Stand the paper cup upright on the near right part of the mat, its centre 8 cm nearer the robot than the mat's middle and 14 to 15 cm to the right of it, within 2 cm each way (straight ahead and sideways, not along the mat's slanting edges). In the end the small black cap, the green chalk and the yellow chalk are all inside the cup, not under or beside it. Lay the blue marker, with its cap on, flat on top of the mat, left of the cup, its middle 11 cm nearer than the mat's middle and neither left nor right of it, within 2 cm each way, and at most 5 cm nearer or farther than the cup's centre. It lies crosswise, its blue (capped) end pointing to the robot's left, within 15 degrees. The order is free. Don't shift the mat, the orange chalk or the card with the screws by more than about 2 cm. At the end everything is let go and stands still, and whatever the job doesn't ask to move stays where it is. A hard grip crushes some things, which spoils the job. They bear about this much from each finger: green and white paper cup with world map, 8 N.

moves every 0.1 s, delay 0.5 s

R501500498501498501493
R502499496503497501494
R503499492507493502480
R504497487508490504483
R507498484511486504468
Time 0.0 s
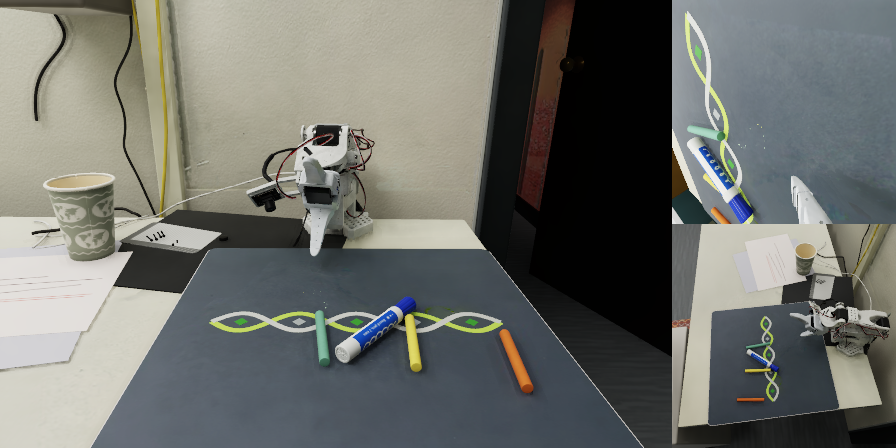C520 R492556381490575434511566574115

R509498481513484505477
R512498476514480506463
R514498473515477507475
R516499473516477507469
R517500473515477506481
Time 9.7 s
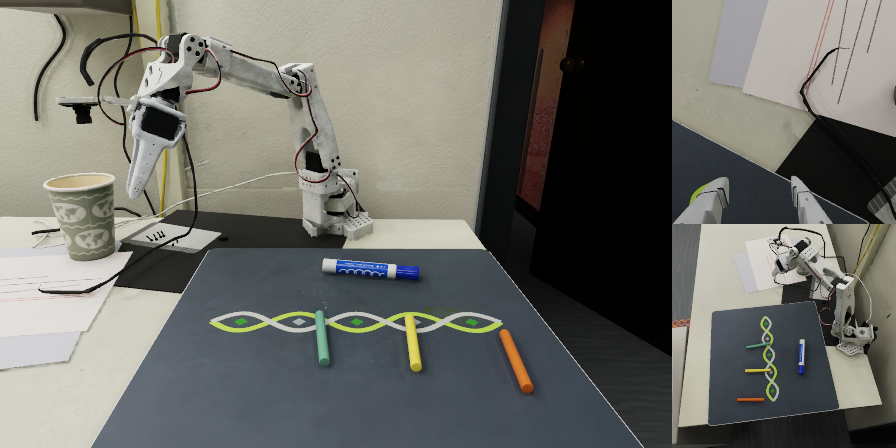C520 R439536373463587468450510586026

R491499511503499503500
R497500506
R500500502
R500500502
R500500503
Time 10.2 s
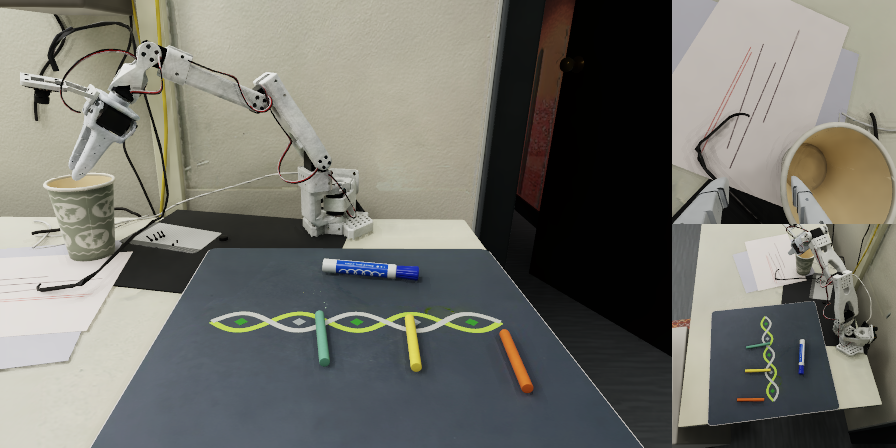C520 R421534387444579475445487582026

R501500503
hold
hold
hold
hold
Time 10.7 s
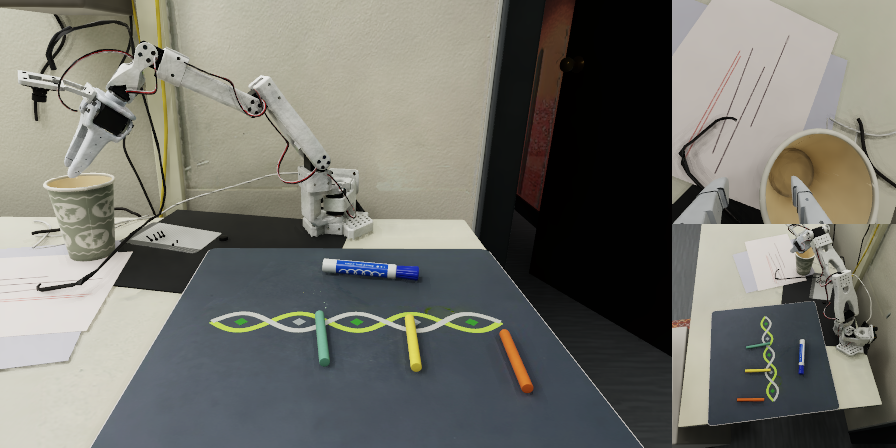C520 R420534388443579475445486582026

hold
hold
hold
R500508500501500498500
R501517501501501496500
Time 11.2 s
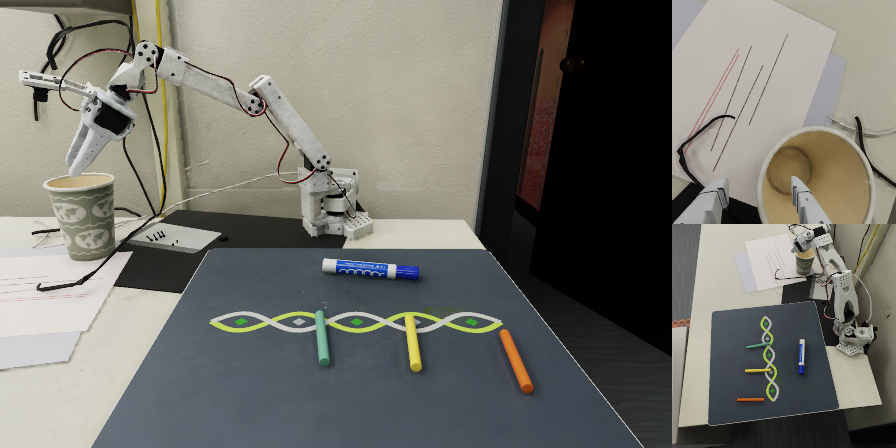C520 R420534388444579476445486582026

R501526501502501495500
R501527501501500496500
R501518501501500497500
R501513501501501498500
R500515500501500498500
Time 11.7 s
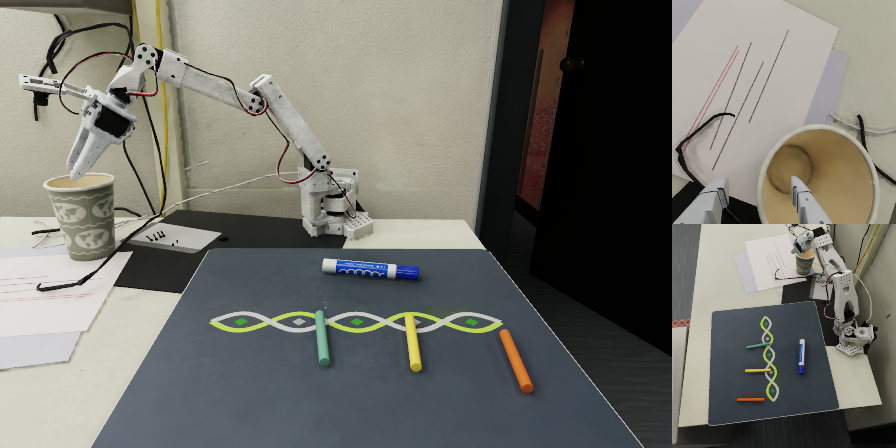C520 R420537388446581477445486582026

R501512501
R500505500500500499479
R501503500500500499479
R500503500500500499488
R500502500
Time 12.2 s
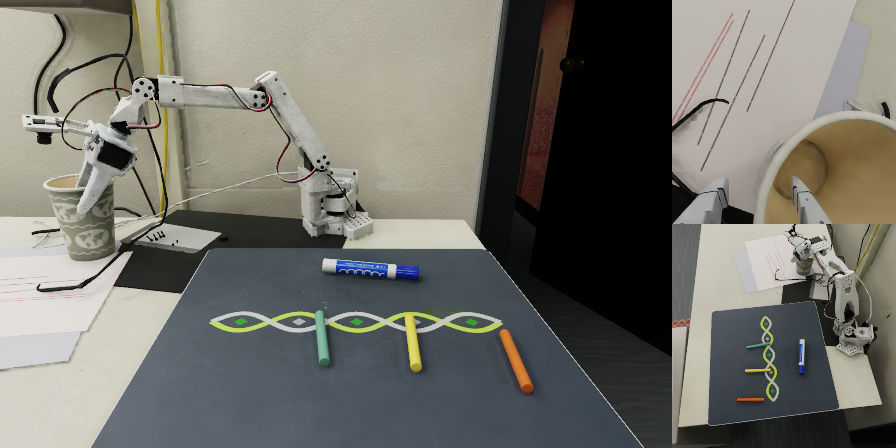C520 R420546389449583478444487582026

hold
R501502500
hold
hold
hold
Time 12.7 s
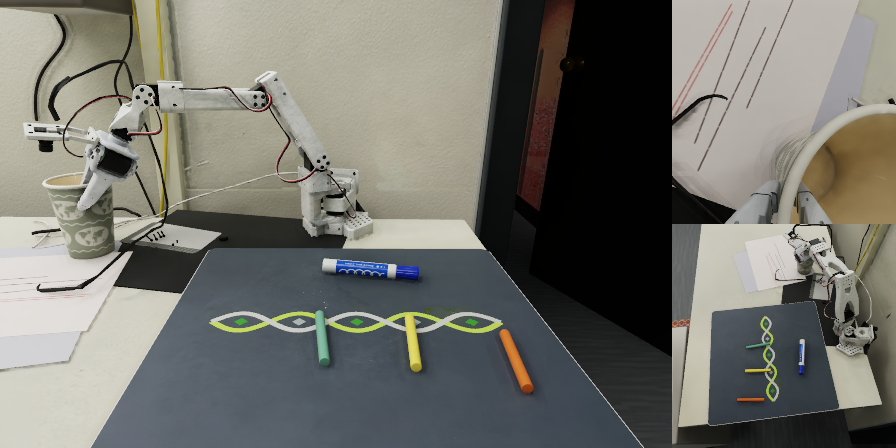C520 R420548389449584478444487582003

R500493500
R500487500
R500482500
R499479499
R499487499
R499497500
R501499500
hold
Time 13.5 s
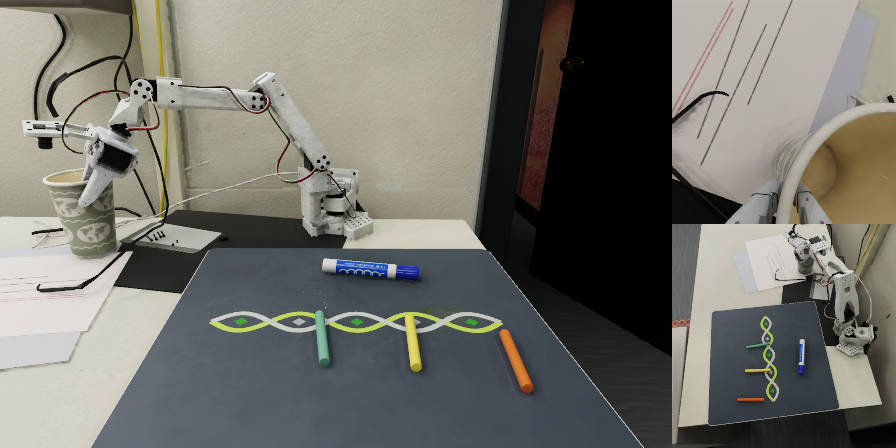C520 R421544389451585479444488582003

hold
R505498496500498501500
R510498493500496501500
R521495485499492501500
R530493477499488501500
R541492474499485502500
R548492474499483502500
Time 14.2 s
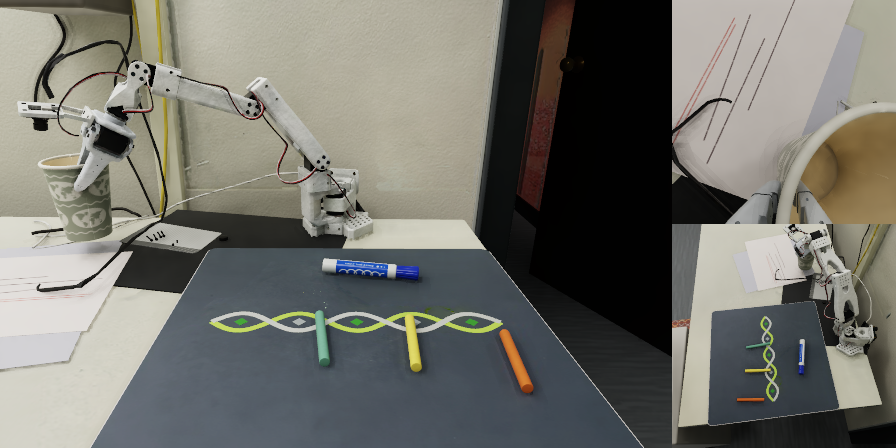C520 R421542389451585479444488582003

R552492478499481501500
R553493482499480502500
R553495488498481502500
R553496492498481502500
R551498498498480502500
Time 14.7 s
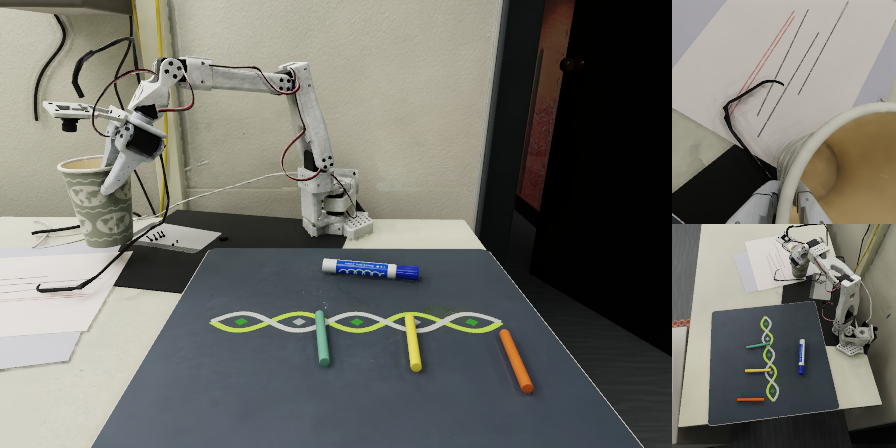C520 R437540380456584469429488569003

R550501502499480501500
R547504507499481501500
R545505512499481501500
R533512511499485500500
R521519507499490500500
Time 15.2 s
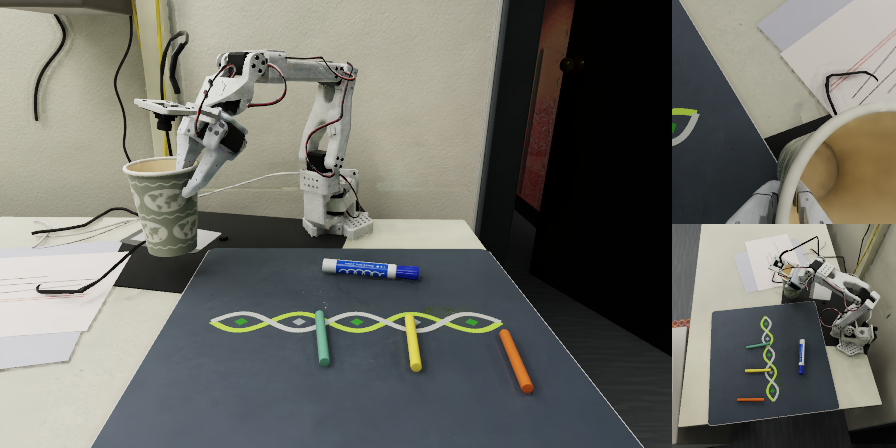C520 R464538375467583455410488542003

R510520504500495500500
R504516500
R502508499
R501502500
R501501500499499500520
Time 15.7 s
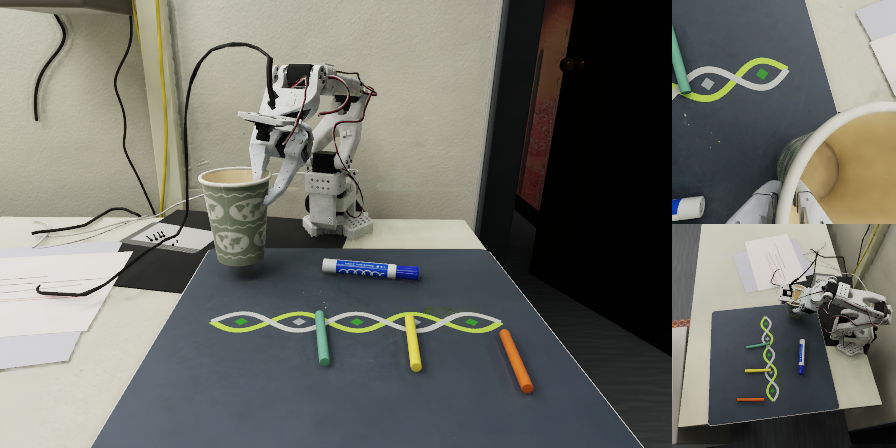C520 R482544379481584449402488517003

R501501500499499500520
R501500499499499500514
hold
hold
hold
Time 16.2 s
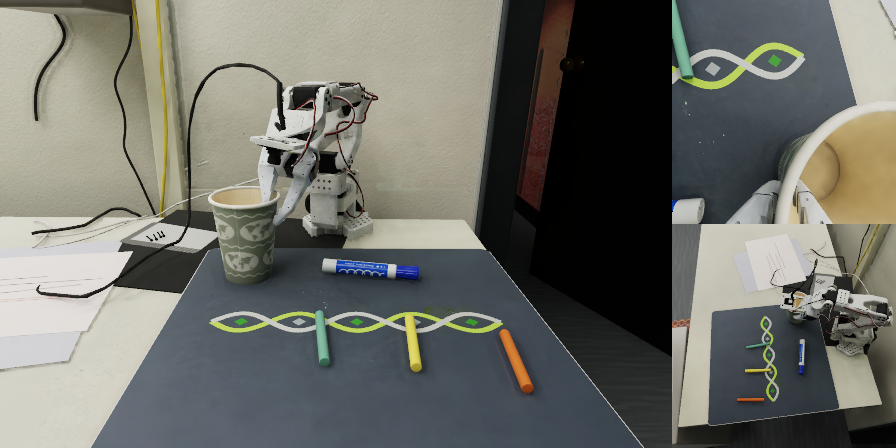C520 R483548379481583448402487516008

hold
hold
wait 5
R497489501500502500500
R493478502499505500500
R490464502498507500500
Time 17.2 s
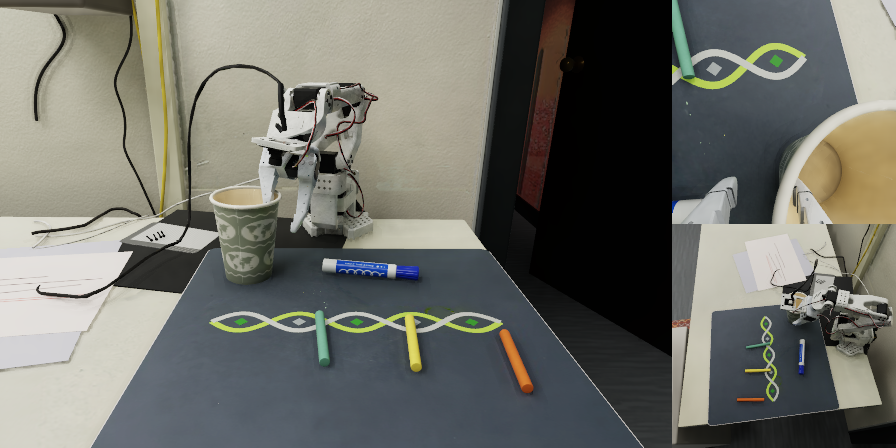C520 R483548379481583447402487515022

R490456503499508499500
R484471508502517495500
R478490512506525491500
R477498515508527489500
R478499516507527489500
R479502518506527489500
R480504519506527490500
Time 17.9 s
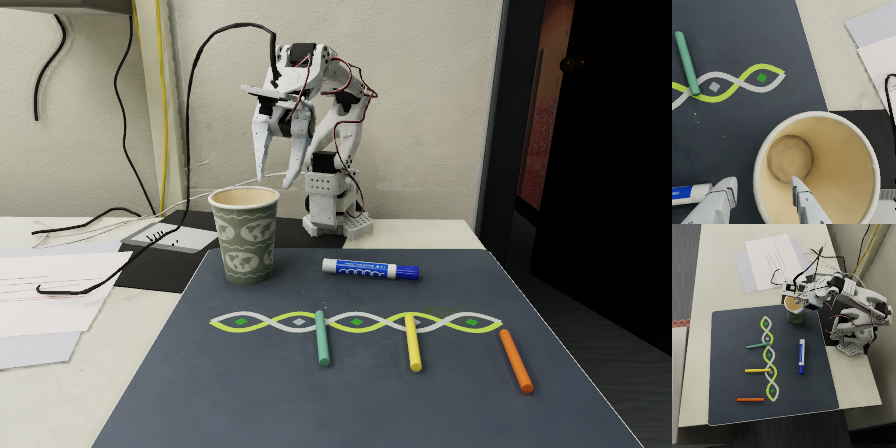C520 R479533381477583449404490527022

R482506520506527489500
R484508521505527489500
R485511522505527489500
R486514522504527489500
R489517523504527489500
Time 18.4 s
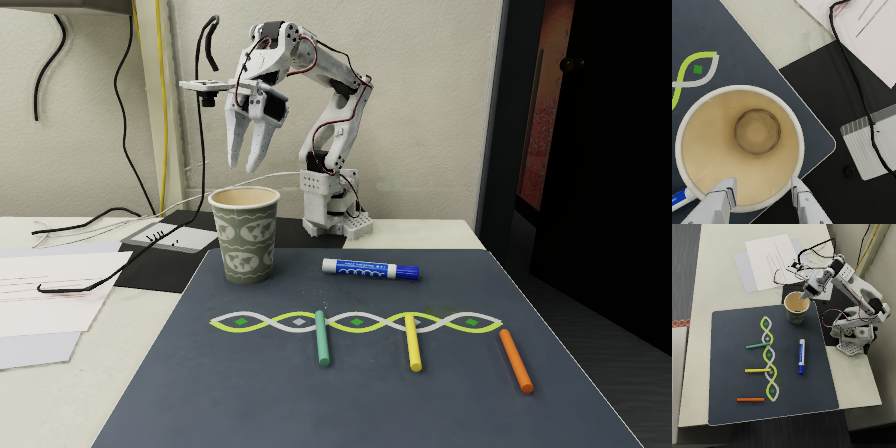C520 R469534389475592471426501567022

R490519523504528489500
R491521524504528488500
R493522525504527488500
R495526521503524490500
R497529518502521491500
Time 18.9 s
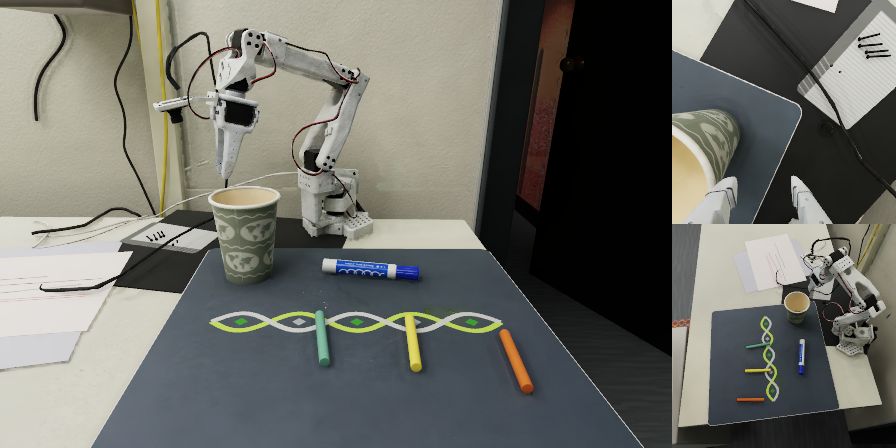C520 R462539400482598488465505594022

R500526511501512494500
R501522505501505497500
R501512502
R501505503
R500501502
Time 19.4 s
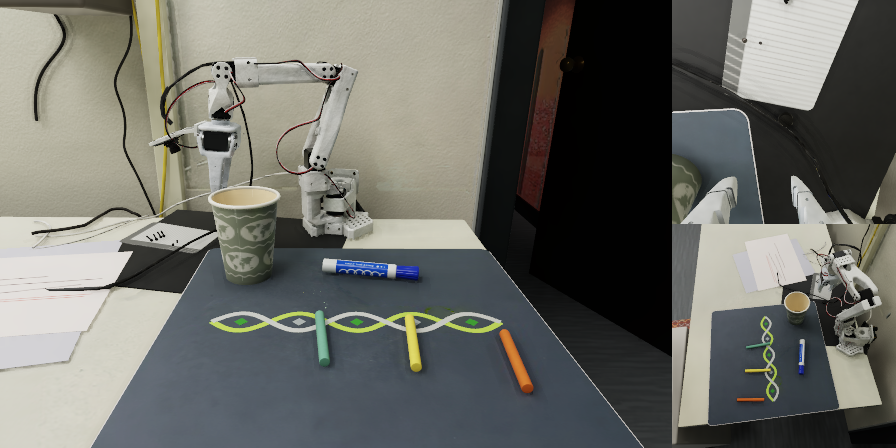C520 R458551410495600497509503600022

R500501502
R500501502
R500501502
hold
hold
